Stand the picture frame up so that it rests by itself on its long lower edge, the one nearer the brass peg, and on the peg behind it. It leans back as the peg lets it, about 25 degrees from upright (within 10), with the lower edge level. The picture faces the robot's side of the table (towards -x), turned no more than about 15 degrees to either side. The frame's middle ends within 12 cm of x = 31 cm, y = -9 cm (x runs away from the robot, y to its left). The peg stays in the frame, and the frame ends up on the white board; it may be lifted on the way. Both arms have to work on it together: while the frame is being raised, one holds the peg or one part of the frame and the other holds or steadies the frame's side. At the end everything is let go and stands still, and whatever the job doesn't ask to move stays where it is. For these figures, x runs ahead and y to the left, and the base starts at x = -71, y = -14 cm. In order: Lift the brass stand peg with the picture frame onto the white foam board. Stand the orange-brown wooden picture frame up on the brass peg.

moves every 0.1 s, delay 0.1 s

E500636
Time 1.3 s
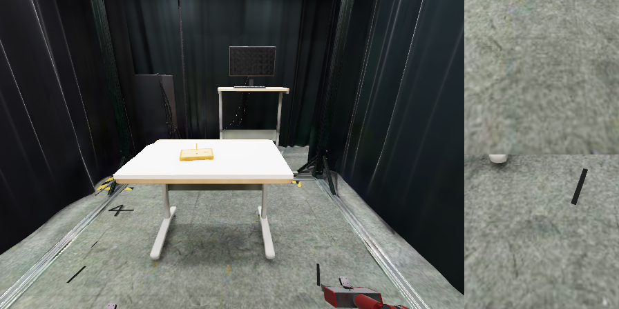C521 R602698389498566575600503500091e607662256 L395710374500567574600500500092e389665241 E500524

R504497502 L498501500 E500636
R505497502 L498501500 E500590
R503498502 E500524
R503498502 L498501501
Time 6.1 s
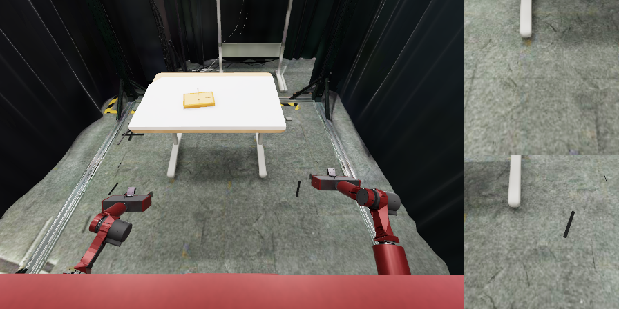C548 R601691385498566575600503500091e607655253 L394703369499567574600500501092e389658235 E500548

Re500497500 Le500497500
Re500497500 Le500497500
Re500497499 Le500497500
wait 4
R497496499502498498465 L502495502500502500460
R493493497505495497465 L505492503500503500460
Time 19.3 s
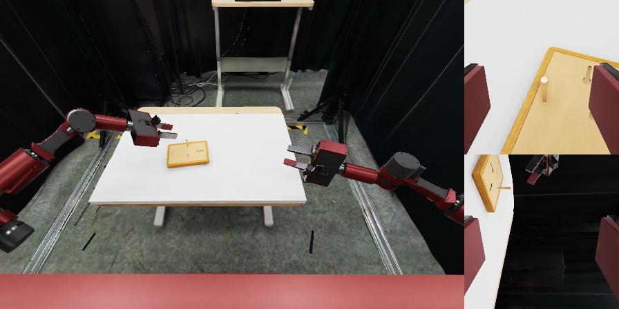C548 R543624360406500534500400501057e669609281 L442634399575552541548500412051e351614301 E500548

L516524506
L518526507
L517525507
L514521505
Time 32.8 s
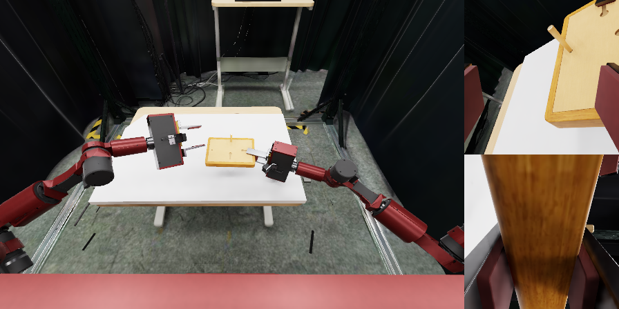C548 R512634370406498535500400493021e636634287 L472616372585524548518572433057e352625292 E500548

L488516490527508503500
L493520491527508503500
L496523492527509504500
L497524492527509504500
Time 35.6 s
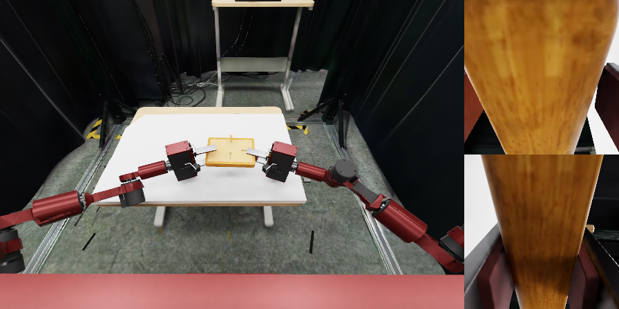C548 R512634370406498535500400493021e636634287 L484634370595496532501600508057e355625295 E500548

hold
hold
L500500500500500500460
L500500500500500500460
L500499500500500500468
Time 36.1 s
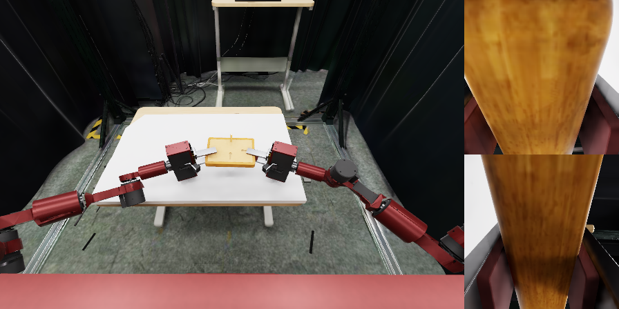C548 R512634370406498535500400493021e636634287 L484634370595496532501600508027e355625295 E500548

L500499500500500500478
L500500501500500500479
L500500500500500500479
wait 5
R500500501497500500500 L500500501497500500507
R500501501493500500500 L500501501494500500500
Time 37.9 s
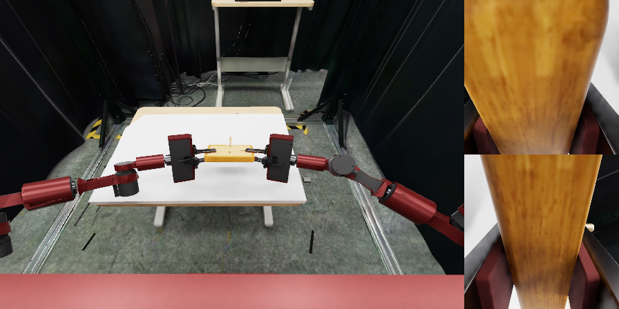C548 R511636372406517530500412548021e641621299 L484636371595515529501588452021e351614303 E500548

R499502504479500500500 L500501502479500501500
R499502504478500499500 L499501502479501501500
R499501505479500500500e487499508 L499501502479501501500
R499501504479500500500e483505505 L500500502479500500500
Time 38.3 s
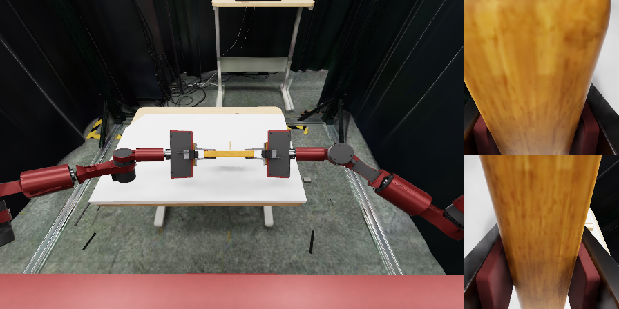C548 R510637373406526523500435576021e637620302 L483637372594524522501566425021e352608307 E500548

R499503504478500500500 L500500502478500500500
R499502504478499500500 L500501503478501501500
R499501505478499500500e481499509 L500501502478501501500
R499502505478500500500e477503507 L500500502478500500500
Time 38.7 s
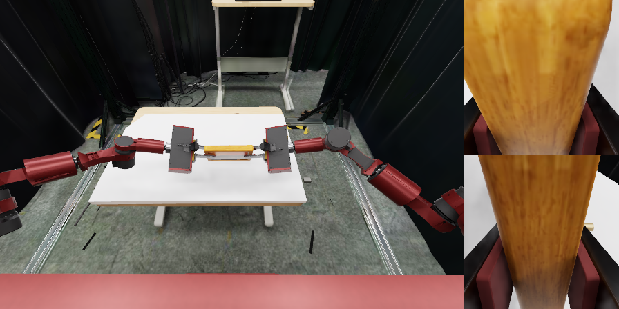C548 R510638374406532511499466594021e631619306 L483638374594531512500535406021e355603312 E500548

R499503504478500500500 L500501502478500500500
R499503504478500500500 L500500502478501500500
R499503504478500500500e476498509 L500501502478501500500
R499503504478500500500e473500508 L501501502478500500500e519502508
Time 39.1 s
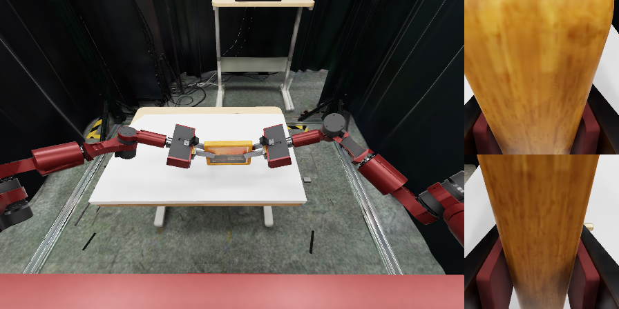C548 R510639375406534499499500600021e622617311 L482639375594534501501500400022e361600317 E500548

R499505504478500501500 L501502501478500500500e521504506
R499506503477500500500 L501503500477501500500
R499509500485500500500 L501507498485501499500
R499512498494500500500e486506498 L501511496493501499500
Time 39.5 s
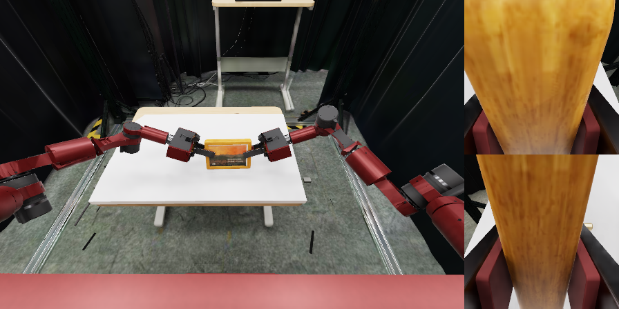C548 R509642376406532488499532595021e613616314 L482641376594533490501469405022e368600320 E500548

R500512497e489510495 L500511495e507517493
R500510497 L501508495e505520491
R500508498 L501508495
R500507498 L501506496
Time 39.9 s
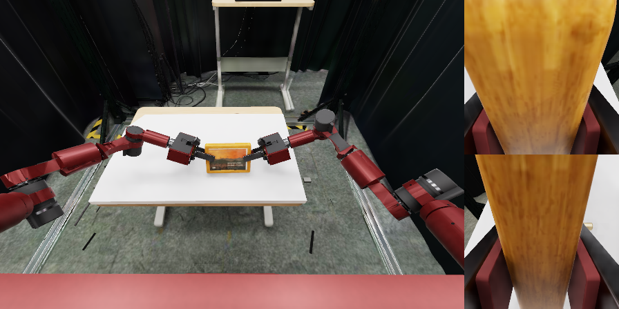C548 R509646375406532486499537593021e609618313 L482645375594532488500464407022e372606318 E500548

R500505499 L501504496
R500503500 L501502497e504513493
Re494505497 L500501498e505512494
Re494504497
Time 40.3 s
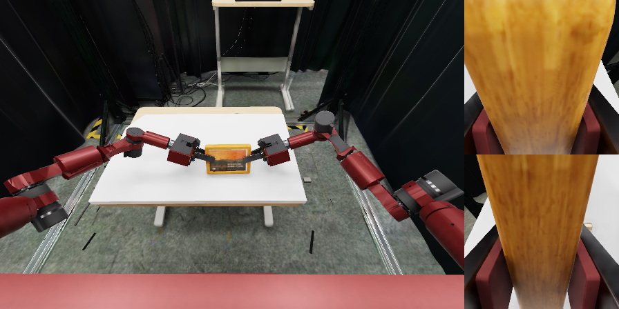C548 R509647375406531487499537593021e609619312 L482646374594531488501464407022e373609316 E500548

hold
hold
L501500498
L501500498
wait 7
R501501501501500500535 L500500498501501500535
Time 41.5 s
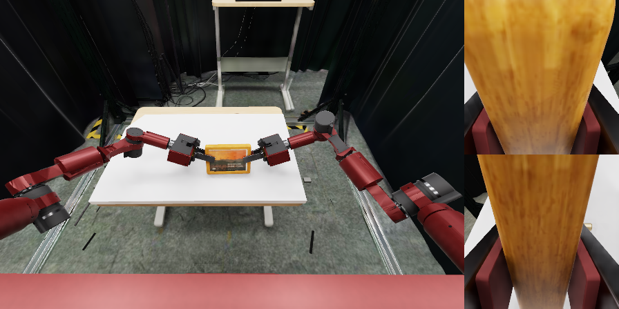C548 R509647375406531487499537593021e608620312 L482646374594531488501464407022e373610316 E500548

R501501501501500500535 L501500498501501500535
R500501500501500500512 L500501500499500500512
hold
hold
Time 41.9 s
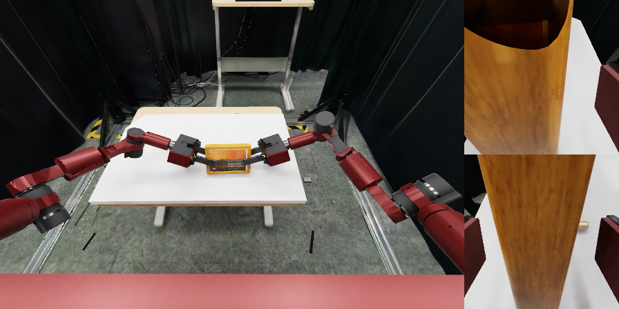C548 R510648375406531488500537593056e608620312 L482646373594531487499464407057e374610316 E500548

hold
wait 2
R502499500 L498499500
R505498501 L496498500
R512496502 L489495501
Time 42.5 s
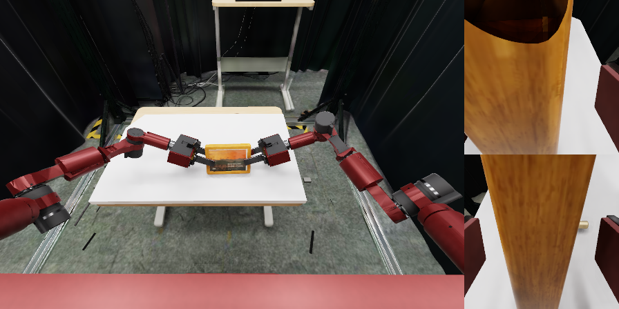C548 R510648375406532488500536593056e608620312 L482646373594531487499464407057e373610316 E500548

R517494502 L483494503
R526489503 L474490504e487501494
R533485504e514497498 L467485505e482499493
R532479505e513496499 L468479505
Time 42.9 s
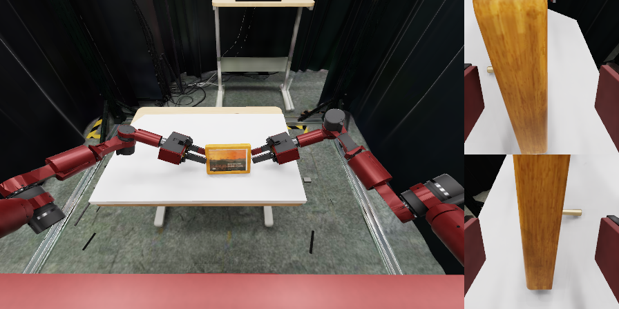C548 R517646376406532487500537593056e613620311 L475644374594531486498464407057e370610315 E500548

R529473505 L471474504
R523476503 L477475504
R517478503 L483478503
R512484502 L488484502
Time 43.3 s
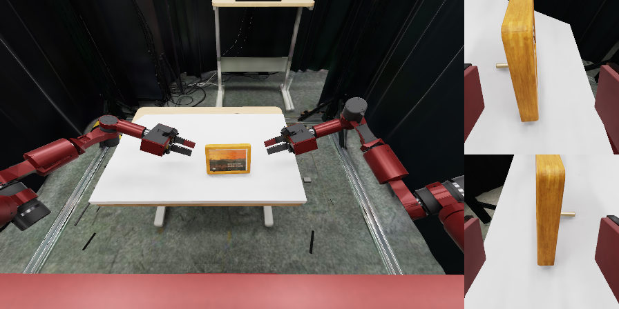C548 R530635378406532488500537593056e619617312 L462633375594531486499464407057e361605314 E500548

R508489501e498500500 L492489501
R504495500e495502500 L496494501
R500499500 L499498501
hold
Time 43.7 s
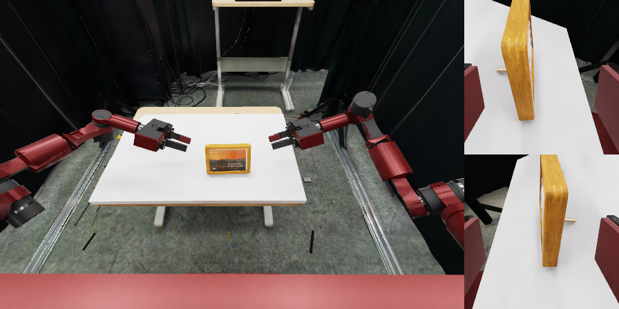C548 R533630379406531488500536593056e620616312 L459629376594531486499464407057e359603314 E500548

hold
hold
hold
hold
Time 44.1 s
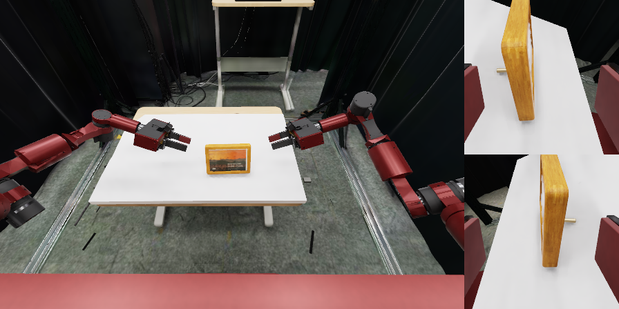C548 R533630379406531488500536593056e620616312 L459629376594531486498464407057e359603314 E500548

hold
hold
hold
hold
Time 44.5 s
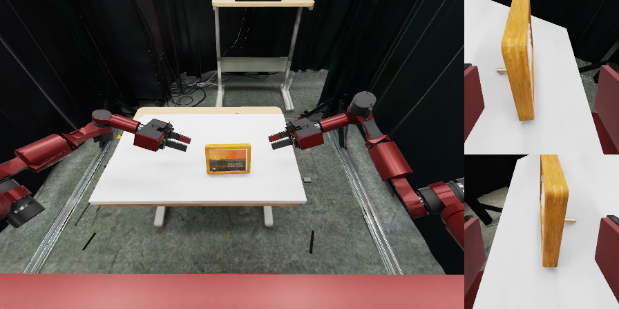C548 R533630379406531488500536593056e620616312 L459629376594531486498464407057e359603314 E500548

hold
hold
hold
hold
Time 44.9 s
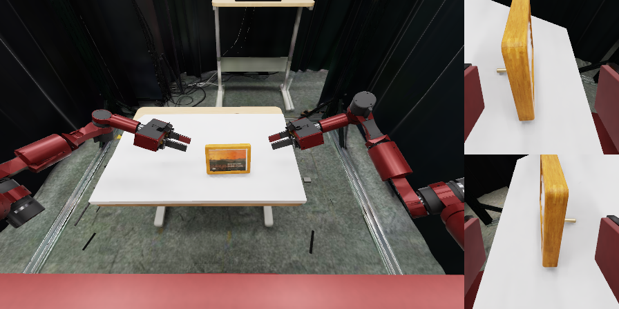C548 R533630379406531488500536593056e620616312 L459629376594531486499464407057e359603314 E500548

done
